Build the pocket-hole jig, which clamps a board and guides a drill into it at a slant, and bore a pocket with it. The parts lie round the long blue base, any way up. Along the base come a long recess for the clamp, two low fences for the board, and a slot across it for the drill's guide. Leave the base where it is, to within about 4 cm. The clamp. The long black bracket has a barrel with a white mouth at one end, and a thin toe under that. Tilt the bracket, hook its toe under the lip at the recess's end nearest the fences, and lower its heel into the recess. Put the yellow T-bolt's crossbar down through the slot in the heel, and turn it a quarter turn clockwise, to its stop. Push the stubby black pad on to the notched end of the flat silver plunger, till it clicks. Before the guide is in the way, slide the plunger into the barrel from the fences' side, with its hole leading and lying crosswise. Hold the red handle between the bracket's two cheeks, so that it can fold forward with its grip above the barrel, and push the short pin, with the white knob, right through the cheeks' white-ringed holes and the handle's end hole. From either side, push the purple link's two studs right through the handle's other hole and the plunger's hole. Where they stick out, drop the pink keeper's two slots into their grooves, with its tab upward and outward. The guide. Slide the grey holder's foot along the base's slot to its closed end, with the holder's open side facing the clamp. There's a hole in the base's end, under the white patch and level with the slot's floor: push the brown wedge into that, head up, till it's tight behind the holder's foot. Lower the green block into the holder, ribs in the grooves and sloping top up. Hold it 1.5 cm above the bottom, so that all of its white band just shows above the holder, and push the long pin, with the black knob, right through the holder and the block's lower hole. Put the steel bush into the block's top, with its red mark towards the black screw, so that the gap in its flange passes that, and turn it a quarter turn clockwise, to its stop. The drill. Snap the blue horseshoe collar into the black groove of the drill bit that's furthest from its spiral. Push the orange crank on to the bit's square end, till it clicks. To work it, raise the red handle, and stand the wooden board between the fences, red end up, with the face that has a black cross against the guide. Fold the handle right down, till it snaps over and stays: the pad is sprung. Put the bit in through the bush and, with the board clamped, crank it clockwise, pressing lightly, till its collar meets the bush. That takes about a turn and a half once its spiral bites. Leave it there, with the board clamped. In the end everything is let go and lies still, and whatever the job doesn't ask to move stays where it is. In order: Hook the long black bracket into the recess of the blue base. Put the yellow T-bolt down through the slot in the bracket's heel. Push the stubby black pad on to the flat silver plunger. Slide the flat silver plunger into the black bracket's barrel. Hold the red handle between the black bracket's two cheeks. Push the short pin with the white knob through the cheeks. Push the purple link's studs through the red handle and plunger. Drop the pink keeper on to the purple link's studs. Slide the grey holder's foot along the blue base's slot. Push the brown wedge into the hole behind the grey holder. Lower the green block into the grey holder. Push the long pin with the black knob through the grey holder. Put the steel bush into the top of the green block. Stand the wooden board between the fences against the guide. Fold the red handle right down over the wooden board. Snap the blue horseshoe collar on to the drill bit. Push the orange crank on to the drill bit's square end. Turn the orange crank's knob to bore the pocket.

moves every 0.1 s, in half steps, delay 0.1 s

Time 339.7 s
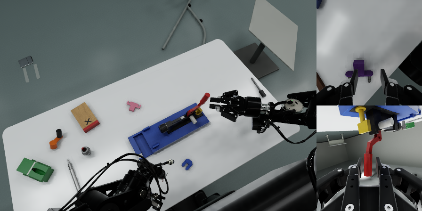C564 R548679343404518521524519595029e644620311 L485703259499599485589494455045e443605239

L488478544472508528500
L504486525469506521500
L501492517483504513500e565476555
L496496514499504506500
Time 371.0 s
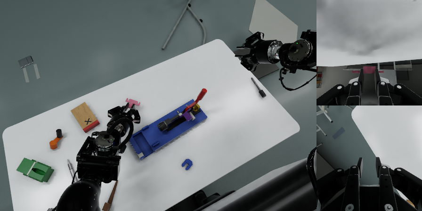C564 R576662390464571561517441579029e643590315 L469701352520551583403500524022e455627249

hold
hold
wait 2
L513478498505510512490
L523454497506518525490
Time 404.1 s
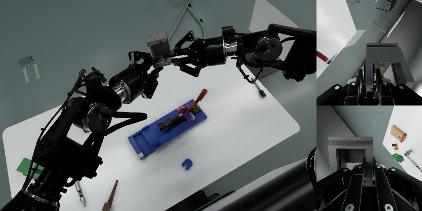C564 R503626353408537513476420554014e622601327 L499623347554535576475420554028e441601239

hold
L500502500500500500472
L500502500500500500472
L500502500500500500484
L500500500500500500487
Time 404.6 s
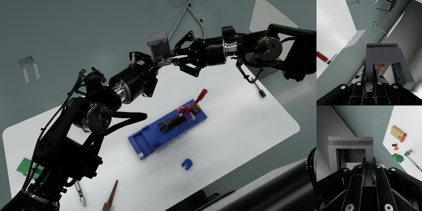C564 R503626353408537513476420554014e622601327 L499623348554535577475419554014e441601239

L500500500500500500487
L500500500500500500487
L500500500
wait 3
R500500500500500500514
R500500500500500500511
R500500500500500500509
hold
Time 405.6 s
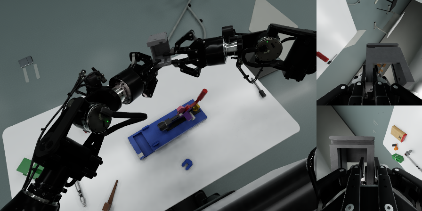C564 R503626353408537513476419554024e623601327 L499624347554535576475420554014e441601239

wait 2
R515496498
R528490496
R532490498
R518496497
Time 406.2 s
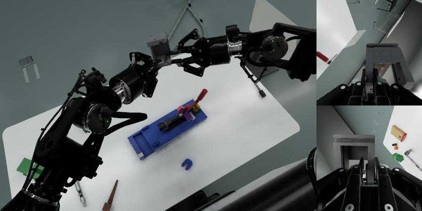C564 R507624352408536514476419554024e625600326 L499624347554535576475420554014e441601239

R515498498
R515498498
R517498499
R515498498
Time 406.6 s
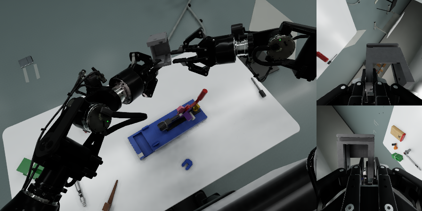C564 R509623352408536514476419554024e628599325 L499624347554535576475420554014e441601239

R517498499
R517498499
R513500498
R507502497
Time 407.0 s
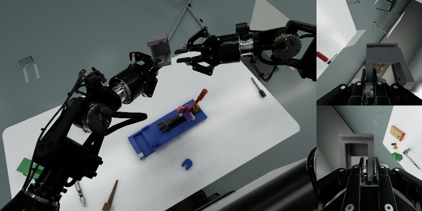C564 R512622352408536514476419554024e630598324 L499624347554535576475419554014e441601239

R504502498
hold
hold
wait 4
R525496485497502493476 L502508473489496498490
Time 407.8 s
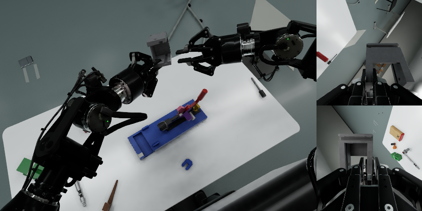C564 R512622351408537514476419554024e632597323 L499624348554535576475419554014e440600238

R552492471495504488476 L502516445480494495490
R549488476499504490487 L502514445481496496490
R529518475498506487500 L497526450483494497490
R512548468495508481500 L498542445480494498490
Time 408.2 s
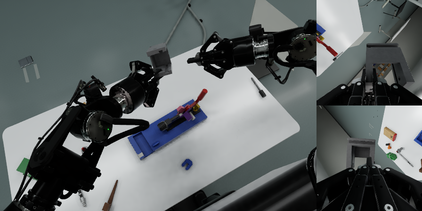C564 R521623346412545516471424558000e637595320 L499627338552543574470428563014e438599233

R507560460493506480500 L500550442479494497490
R501562463494506483500 L499552443477494496490
R496566467496506484500 L499554443477492496490e493490473
R494568466496504484500 L498554445479492497490e495490474
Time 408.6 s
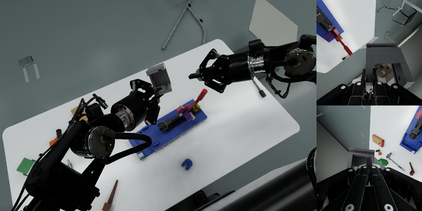C564 R522636339420557518465430563000e635595321 L499637326550552569465440571014e437598227

R493570468496504484500 L499552446478494498490
R490570471495504485500 L499552446478494498490
R490570471495504485500 L499554446478494498490
R490570473495504485500e457508518 L499556446479494497490
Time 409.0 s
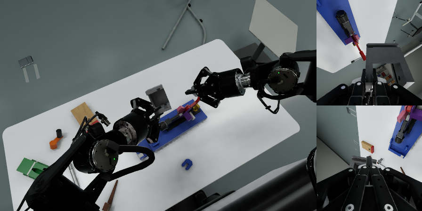C564 R521650334428566519460437566000e628598325 L499647316548561563461451578014e436598223

R489570472496504486500e455506517 L500556449479494497490
R488568477496504486500 L500558449476494497490
R489570475496502486500 L500558449476494497490
R490572478496504486500 L499558446478494498490
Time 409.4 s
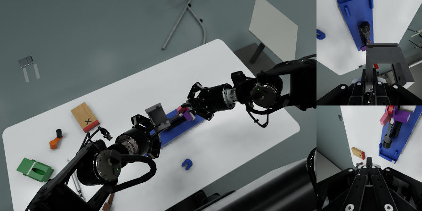C564 R519664329435573519456443570000e619602328 L499657306546570555456464582014e435599220

R490572478495504488500 L501558447478494498490
R487572478497504489500e448510509 L500558449478494498490
R491574480497504489500e445506507 L500560449478494498490
R490570485499502490500 L502560450476494497490
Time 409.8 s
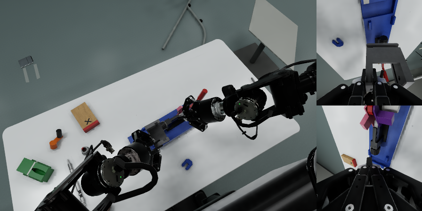C564 R517678325442579519454449573000e610607329 L499669297544577546452477585014e435600219

R492570486499502490500 L501560452476494497490e500502507
R492574486498502492500 L501562454478494498490e501500510
R492574486498502492500 L500558456479496499490
R496560491e460510497 L500556465482498499490
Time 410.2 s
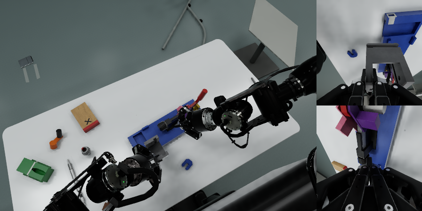C564 R515692322447583519453453575000e602611329 L499680288543583536448490585014e435602220

R498544496e466494498 L497554473484498500490
R498528503 L499546478488498500490
R497522501 L501538482491498499490
R498520499 L500532484491498499490
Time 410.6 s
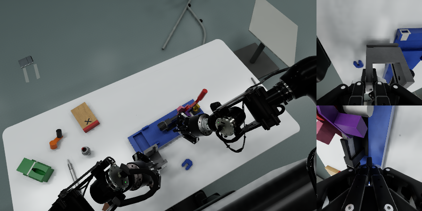C564 R515699322447583519453453575000e597612329 L498689284543585530446497584014e436604222

R500516500e477486500 L501522487494500499490e502496513
R500514500e472480500 L501512491e502488513
R497510505
R498512503
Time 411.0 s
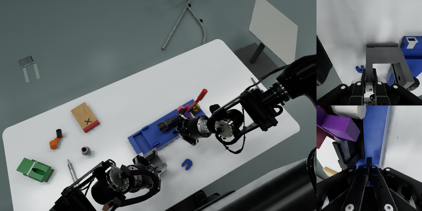C564 R515702321448583518453454575000e594611329 L498692283543586528446499584014e436604223

R499510502 L504502498
R500508500e482486499 L502502497
R499506502e478482498
R497502505
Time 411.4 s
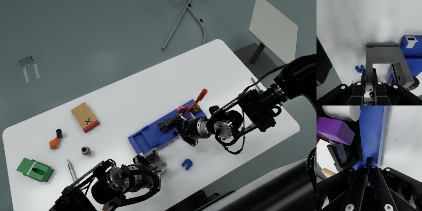C564 R515704321447583518453454575000e592610328 L498692282543586528446500584014e436604224

R498504503 Le501488510
R499504502 Le501486510
R499504502e483488497 L498498503
R500506500e480486498
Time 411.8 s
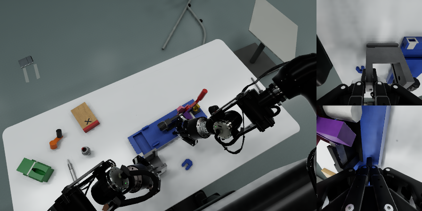C564 R515705321447583518453454575000e590609328 L498692282543586528446499584014e436603225

R501506503
R502506501
R503504502
R503504502
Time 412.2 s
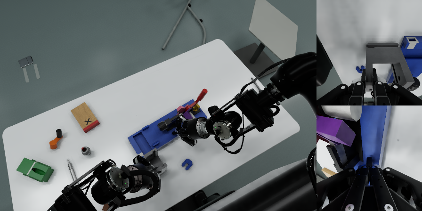C564 R514705321447583519453453575000e589608328 L498692282543586527447500584014e436602225

R504504500
R504504500
R504504500
R504504500
R504504500
R504504500
R504504500
R504504500
R504504500
R504504500
R504504500 L499500506
R504504500 L496500511
R504504500 L495500509
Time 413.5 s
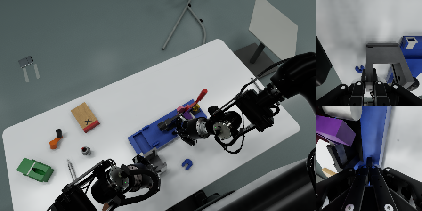C564 R514705321447583519453453575000e588608328 L497692283543586527446500584014e436602225

R504504500 L496498507
R504504500 L496498507
R504504500 L497498510
R504504500 L498500508
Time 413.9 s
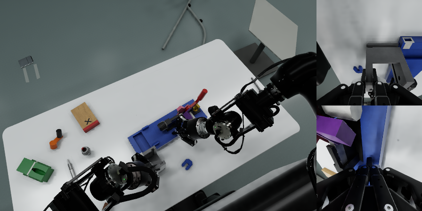C564 R514705321447583519453453575000e588608328 L497692284543586527446500584014e436602226

R504504500 L499500506
R504504500 L497500505e503490511
R504504500 L497498505e503488511
R504504500 L494498506
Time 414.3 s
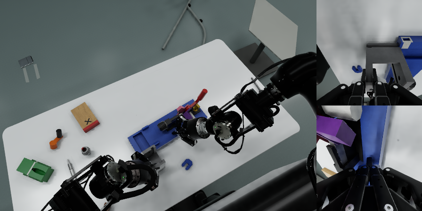C564 R514705321447583519453453575000e588608328 L496692285543586527446500584014e436601227

R504504500 L497500505
R504504500
R504504500
R504504500
